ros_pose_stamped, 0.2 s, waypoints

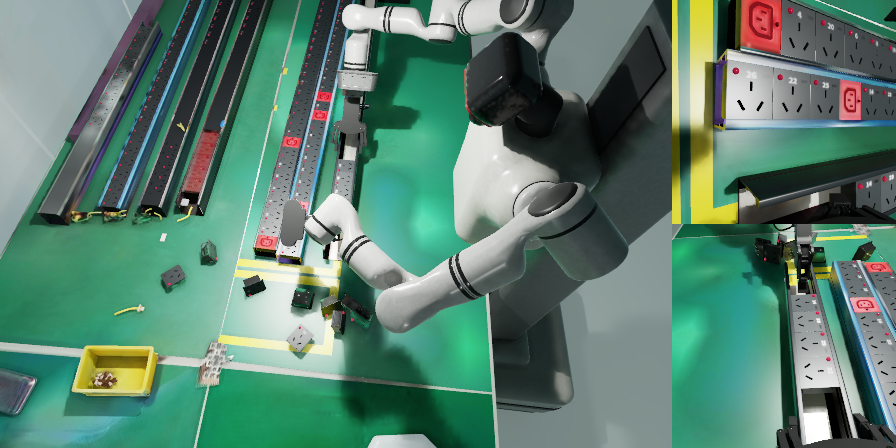R 322 -262 70, 1 57 -82, 100 -1 0, 61. L 325 -28 59, 0 -53 -85, -2 -85 53, 0. Camera 262 546 1014, 6 -51 -86, -99 -11 0
right_pose: {position: {x: 0.3220, y: -0.2621, z: 0.0704}, orientation: {x: -0.679, y: -0.670, z: -0.213, w: 0.212}}
right_gripper: {position: 0.0610}
left_pose: {position: {x: 0.3251, y: -0.0283, z: 0.0586}, orientation: {x: 0.961, y: -0.009, z: 0.003, w: 0.277}}
left_gripper: {position: 0.0000}

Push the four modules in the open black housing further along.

right_gripper: {position: 0.0205}
left_pose: {position: {x: 0.3250, y: -0.0386, z: 0.0595}, orientation: {x: 0.961, y: -0.008, z: 0.003, w: 0.277}}
